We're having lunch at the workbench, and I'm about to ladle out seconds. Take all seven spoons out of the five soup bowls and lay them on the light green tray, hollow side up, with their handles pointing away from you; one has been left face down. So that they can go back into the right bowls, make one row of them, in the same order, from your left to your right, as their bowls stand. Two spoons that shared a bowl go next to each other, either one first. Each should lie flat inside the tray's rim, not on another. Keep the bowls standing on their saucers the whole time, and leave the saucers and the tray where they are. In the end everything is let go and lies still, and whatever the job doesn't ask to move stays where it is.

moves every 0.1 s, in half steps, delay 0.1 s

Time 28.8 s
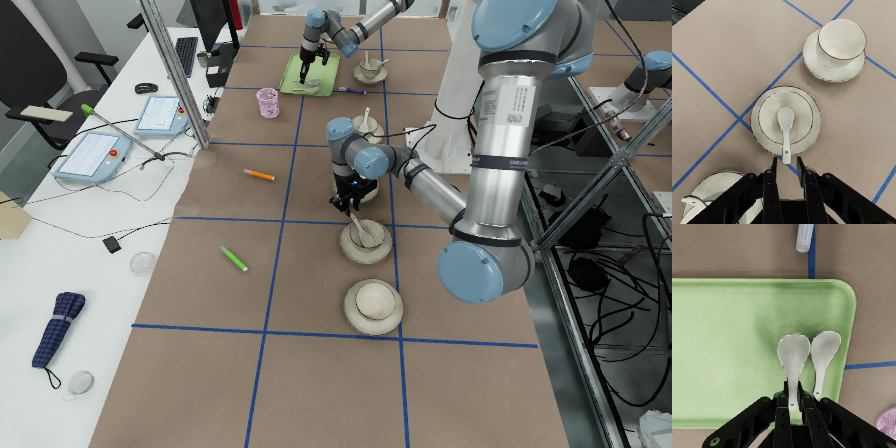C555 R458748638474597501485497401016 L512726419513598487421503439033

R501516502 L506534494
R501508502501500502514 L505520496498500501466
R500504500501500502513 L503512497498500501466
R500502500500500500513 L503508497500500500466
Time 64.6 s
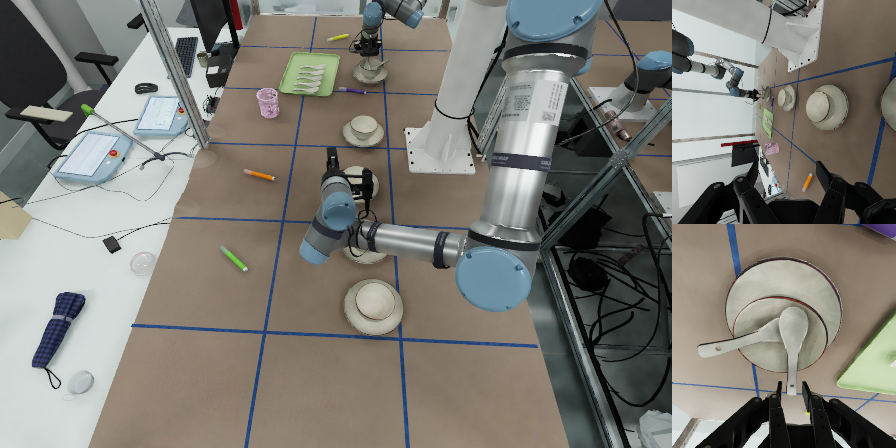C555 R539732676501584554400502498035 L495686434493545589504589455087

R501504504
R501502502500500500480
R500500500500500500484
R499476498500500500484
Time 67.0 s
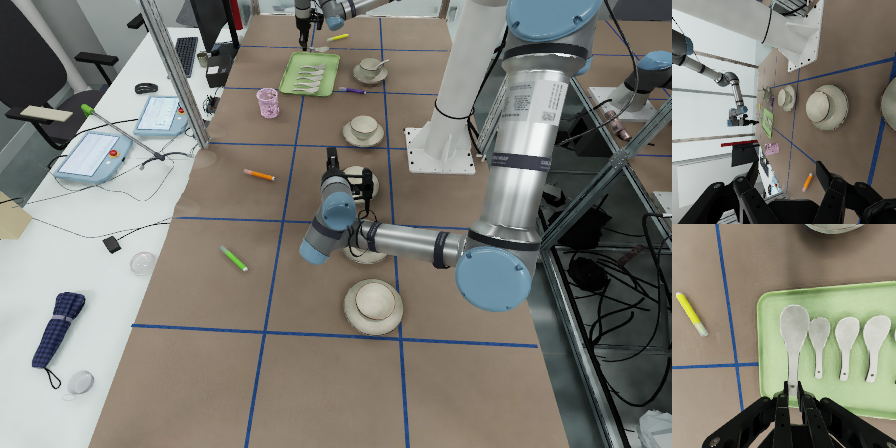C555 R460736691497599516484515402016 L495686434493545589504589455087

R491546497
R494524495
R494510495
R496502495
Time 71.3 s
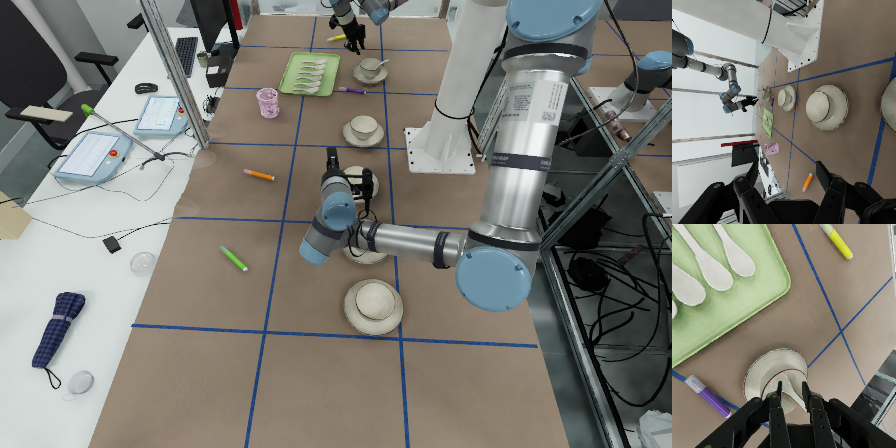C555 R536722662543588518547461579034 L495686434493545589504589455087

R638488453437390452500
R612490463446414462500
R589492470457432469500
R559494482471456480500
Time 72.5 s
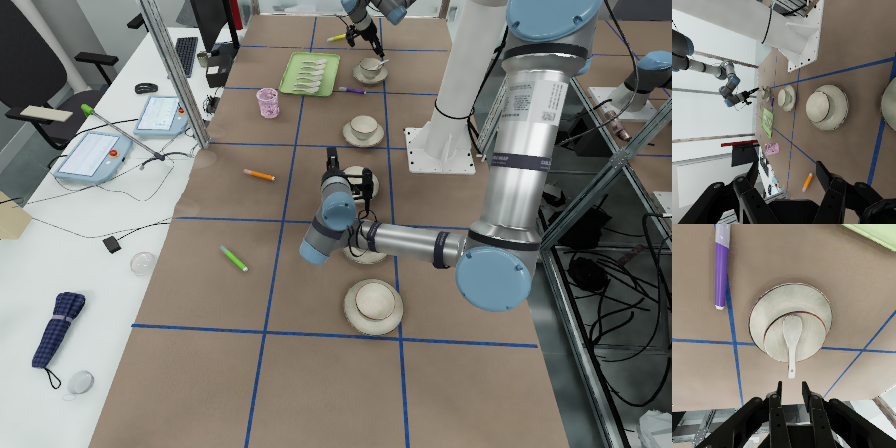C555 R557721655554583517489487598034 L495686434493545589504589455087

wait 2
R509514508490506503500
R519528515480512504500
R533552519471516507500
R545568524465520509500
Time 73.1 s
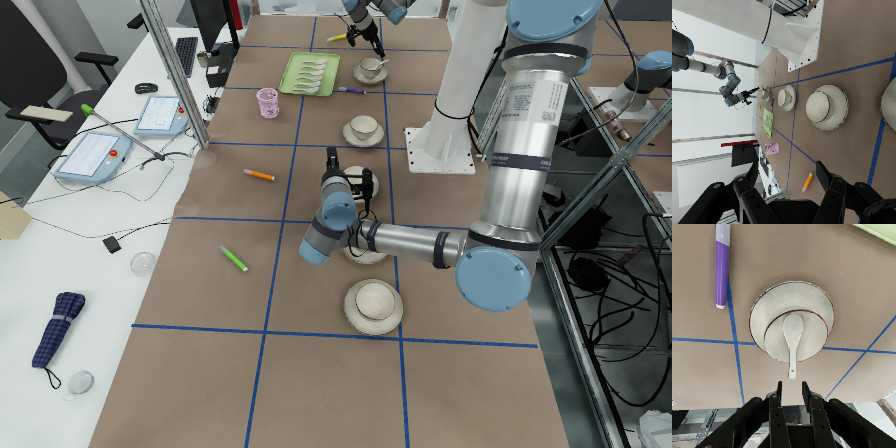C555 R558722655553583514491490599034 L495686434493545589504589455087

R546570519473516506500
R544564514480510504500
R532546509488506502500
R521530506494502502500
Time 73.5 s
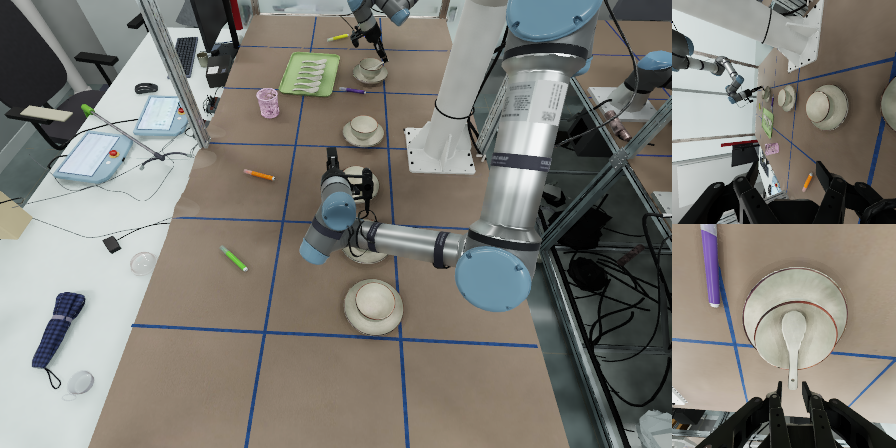C555 R563731658551586499498502600034 L495686434493545589504589455087

R512518505498502501466
R507510502500500500466
R503506501500500500466
R501504502
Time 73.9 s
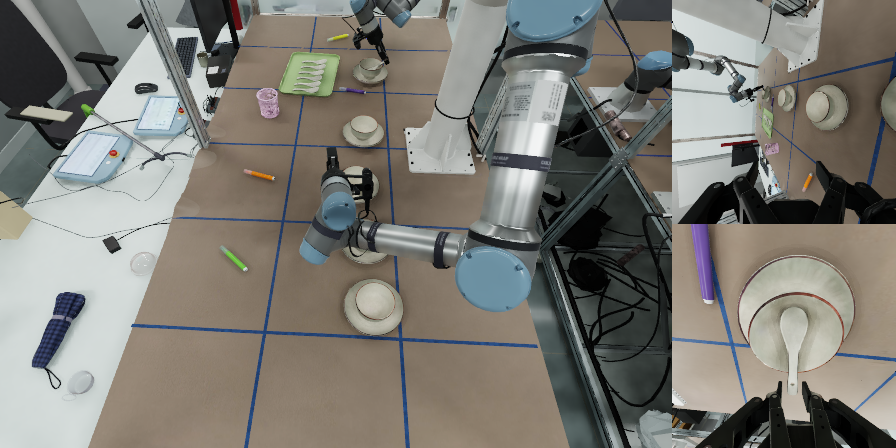C555 R565733658551586498498503600020 L495686434493545589504589455087

R501502502500500500481
R501502502500500500484
R501480502500500500484
R498458501500500500484
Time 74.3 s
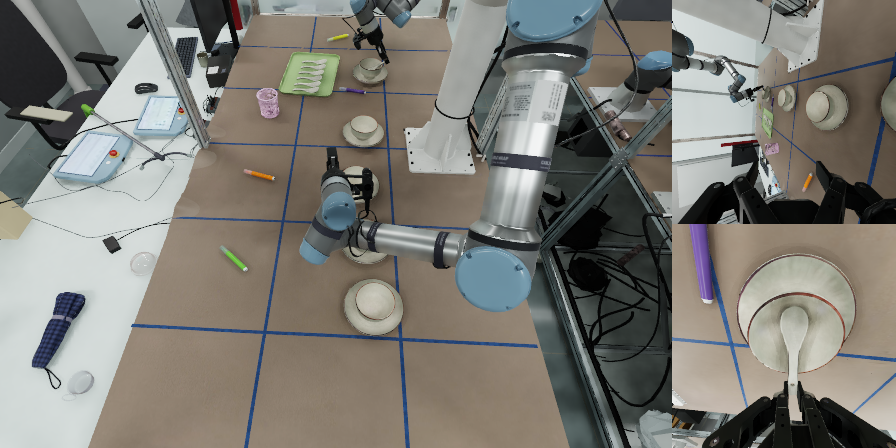C555 R565733658551586498498503600016 L495686434493545589504589455087

R498416501
R497380499
R486342502496492501490
R477316507492484502490
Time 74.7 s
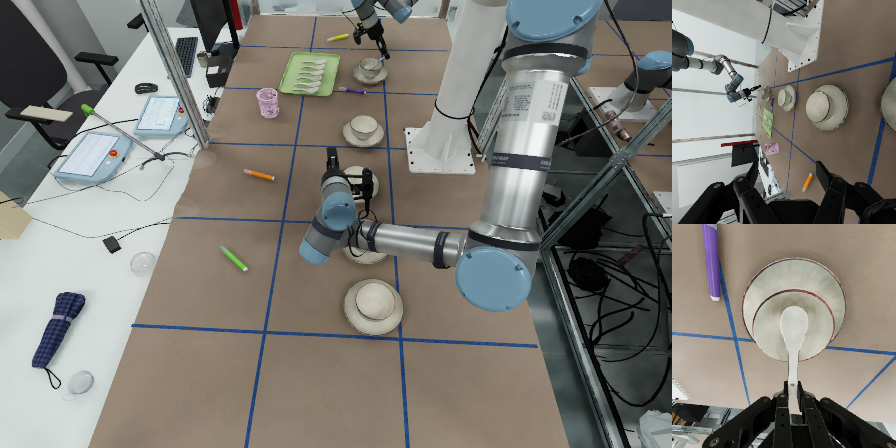C555 R564723658551586498498503600016 L495686434493545589504589455087

R432338525476450510490
R390368542463420516490
R353432560452390519490
R327482570444370522490
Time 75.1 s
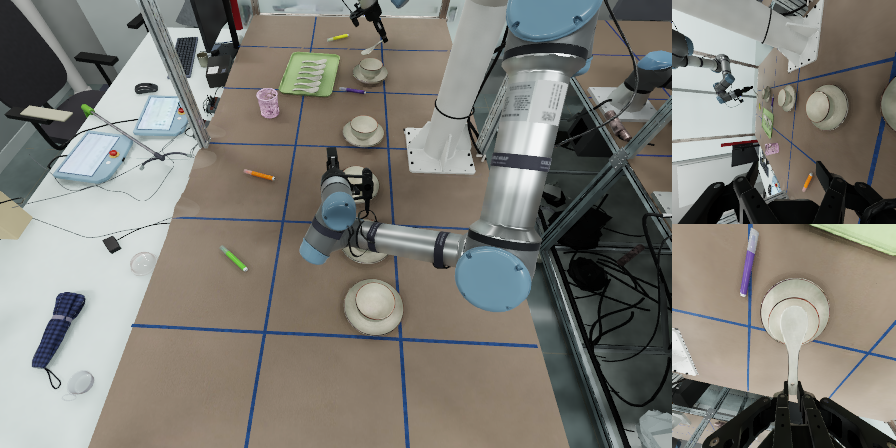C555 R558707661549587500481511598016 L495686434493545589504589455087

R311524579443356520490
R300550583443346520490
R292564587447340518490
R286572587449336518490
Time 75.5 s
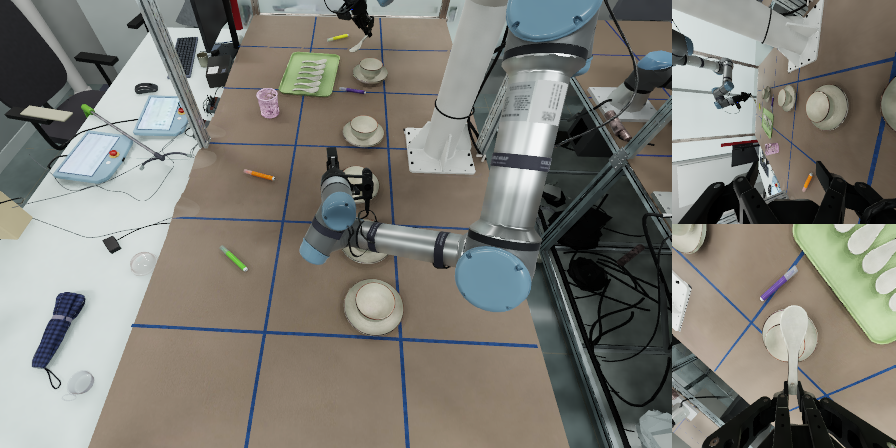C555 R535708671539592505428527563016 L495686434493545589504589455087

R285574590454332514490
R283576590458332513490
R285576590464330511490
R284576588468330510490
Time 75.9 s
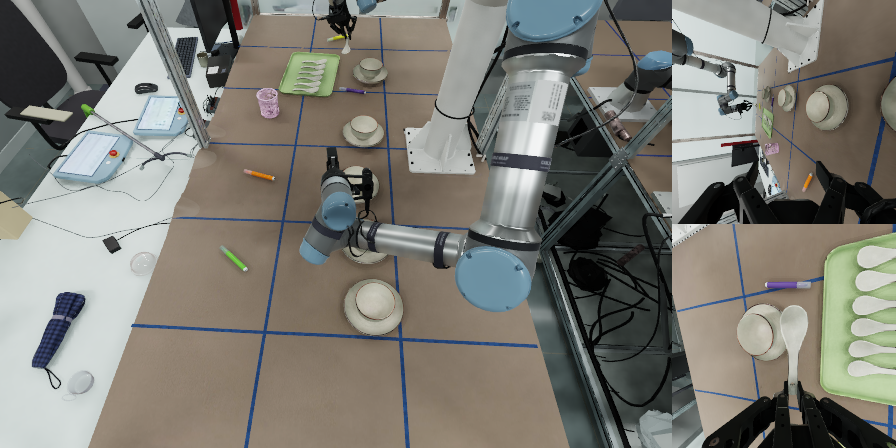C555 R513716680530595509405529508016 L495686434493545589504589455087

R286574587473330506490
R288574586478332505490
R294570585484336503490
R299570581488340502490
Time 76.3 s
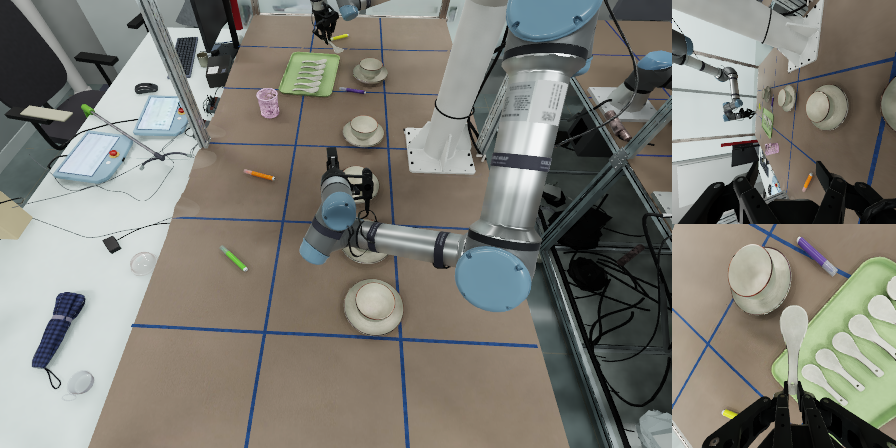C555 R485727692517598515428522434016 L495686434493545589504589455087

R327574570494360500490
R353578558496382499490
R397574540497418499490
R432570525500448500490
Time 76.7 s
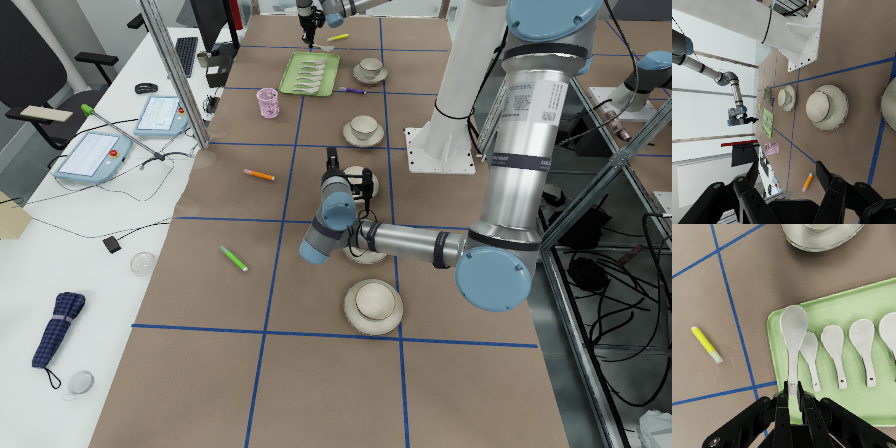C555 R467736700508598518470520407016 L495686434493545589504589455087

R462550512500470500490
R480534502500484500490
R489518499500492500490
R493508498
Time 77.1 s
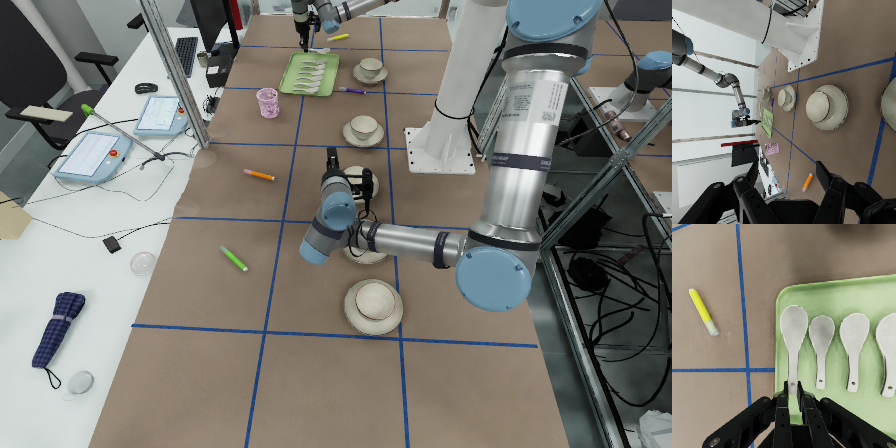C555 R461743703505598519486520403016 L495686434493545589504589455087

R494502495
R494498495
R496498495
R497498497
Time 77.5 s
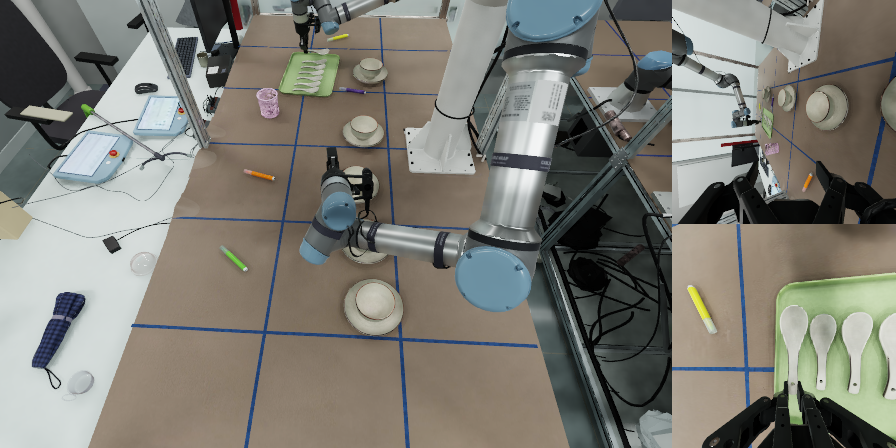C555 R461744702505598519487520403016 L495686434493545589504589455087

hold
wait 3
R499516503504500499490
R495532506508500500490
R495542504508500500490
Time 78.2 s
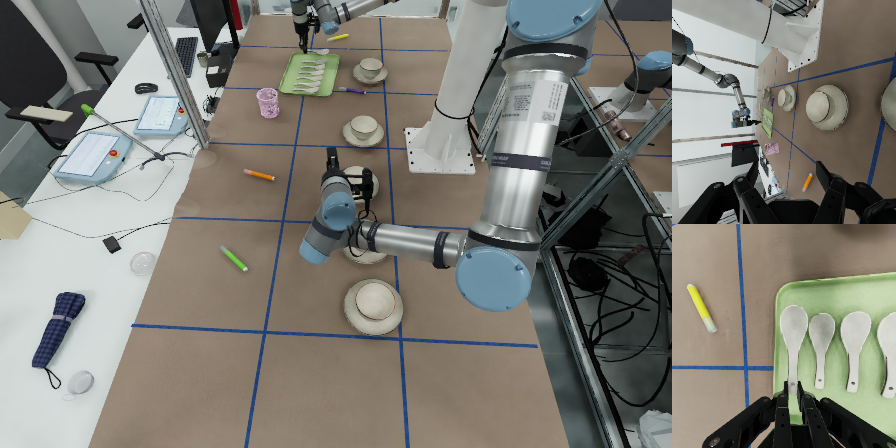C555 R460744702505598519488520403016 L495686434493545589504589455087

R495546504506500500490
R497536503
R498524501
R500514500500500500514
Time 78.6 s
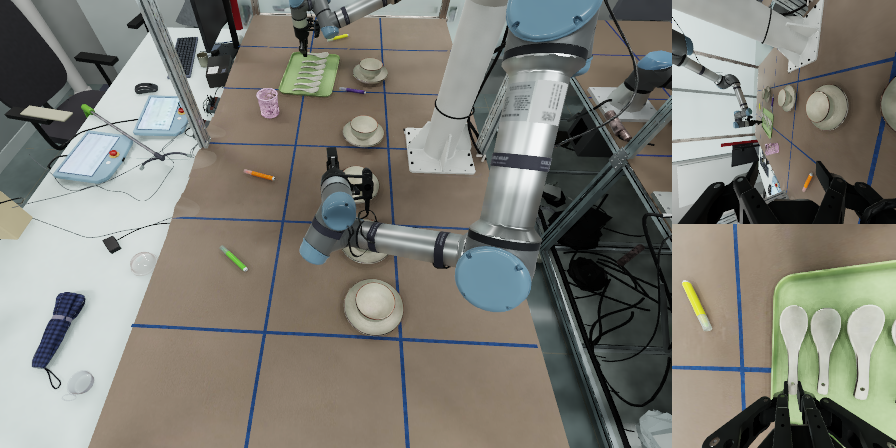C555 R460749702505597522488523403016 L495686434493545589504589455087

R500508500500500500512
R500504500500500500512
R500502500500500500512
R500478500500500500506
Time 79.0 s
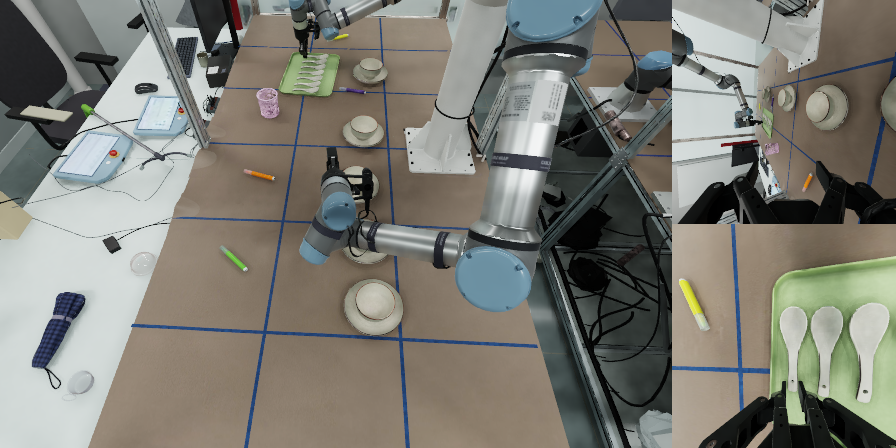C555 R460750702505597522488523403026 L495686434493545589504589455087

R500454500
R500406500500500500540
R501366504500500500540
R501342504500500500540
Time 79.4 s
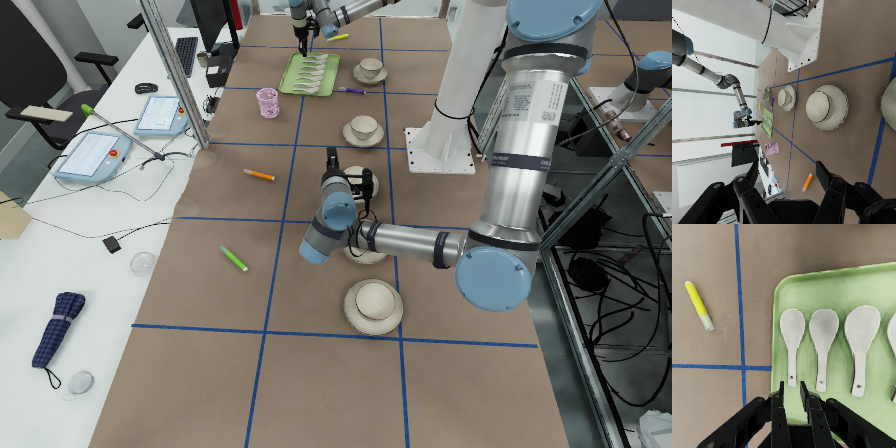C555 R459743702505597523488523403029 L495686434493545589504589455087

R501330504500500500540
R501350504500500500540
R503372503500500500530
R503412503500500500520
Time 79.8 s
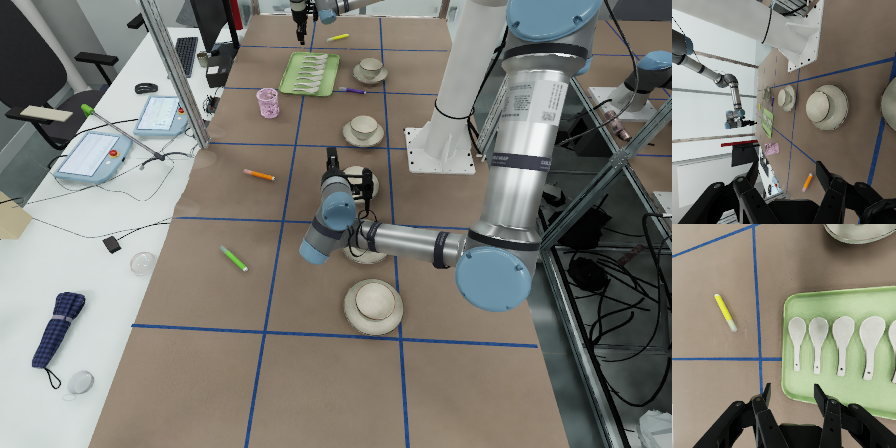C555 R459725702505597523488523403069 L495686434493545589504589455087

R503444503500500500520
R503468503500500500507
R503484503
R501492502
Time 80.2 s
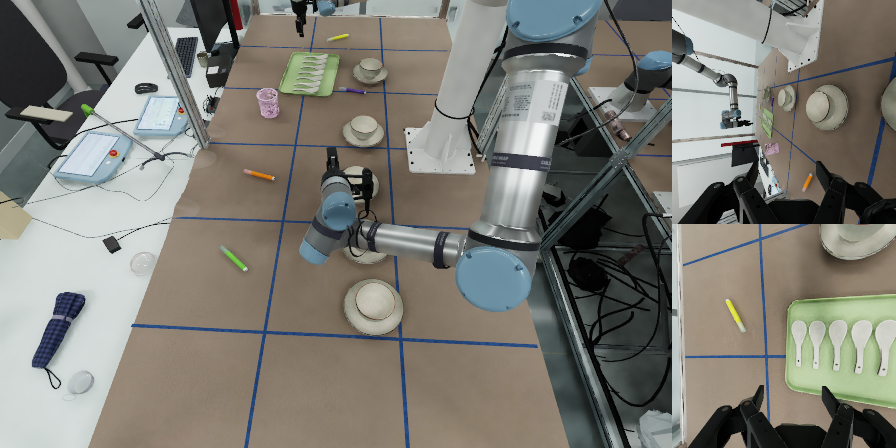C555 R459718702505597523488523403088 L495686434493545589504589455087

hold
hold
R501506502
R500506500
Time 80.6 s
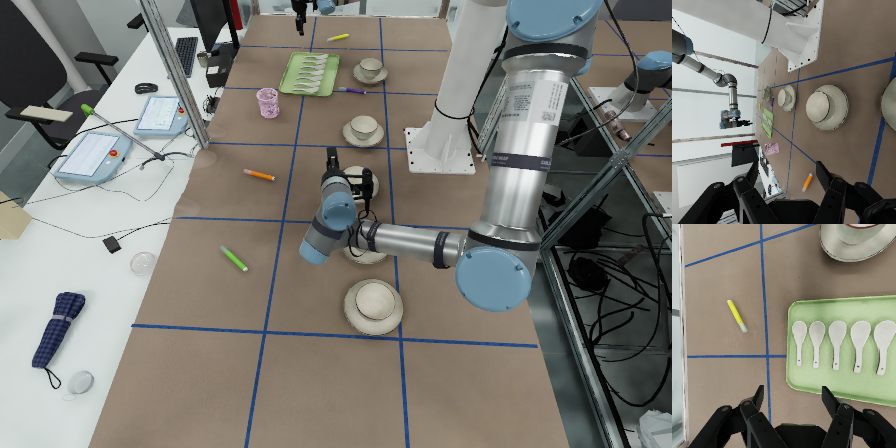C555 R459717702505597523488523403088 L495686434493545589504589455087

R500506500
R500506500
R502504499
hold
hold
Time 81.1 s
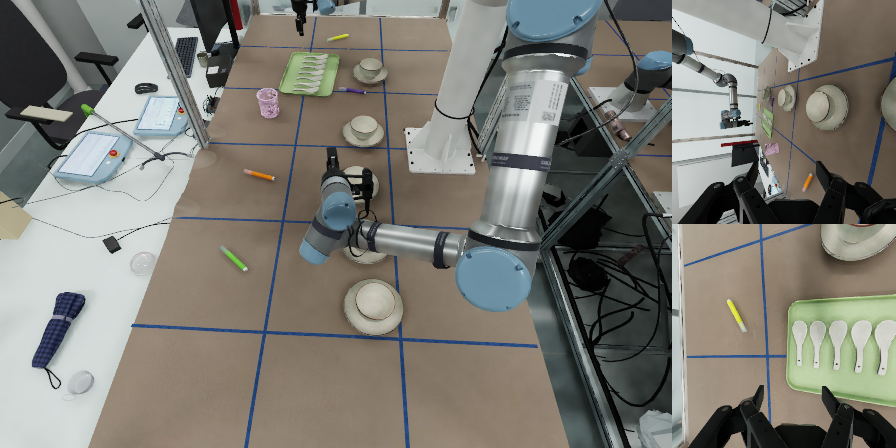C555 R459718703505597523488523403088 L495686434493545589504589455087

hold
hold
hold
hold
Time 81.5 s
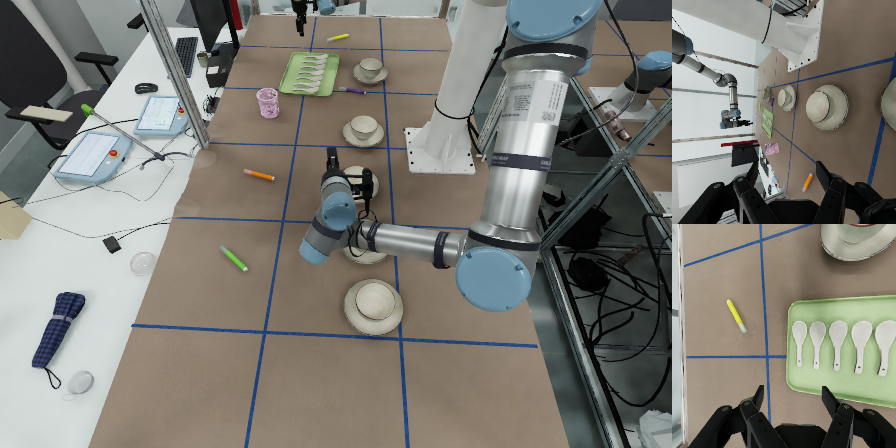C555 R460718703505597523488523403088 L495686434493545589504589455087

hold
hold
hold
hold
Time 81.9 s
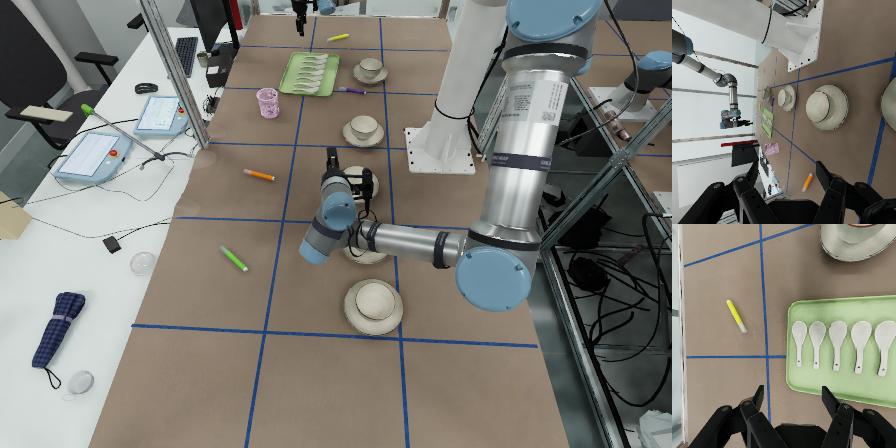C555 R460718702505597523488523403088 L495686434493545589504589455087

hold
hold
hold
hold
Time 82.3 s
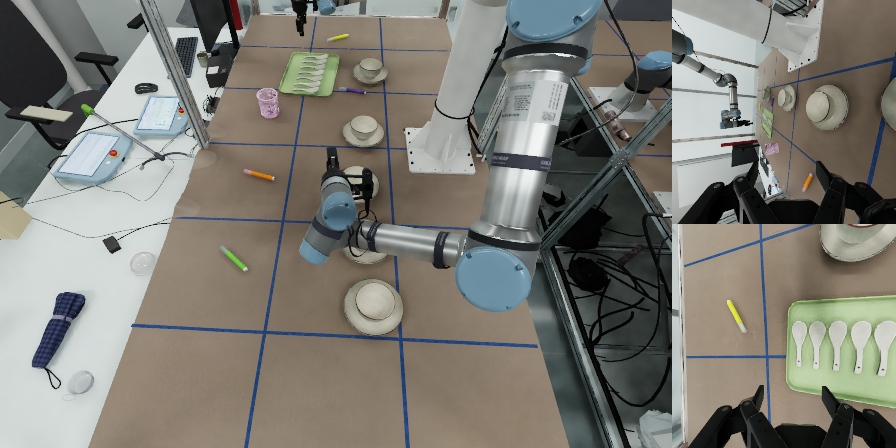C555 R460718702505597523488523403088 L495686434493545589504589455087

done
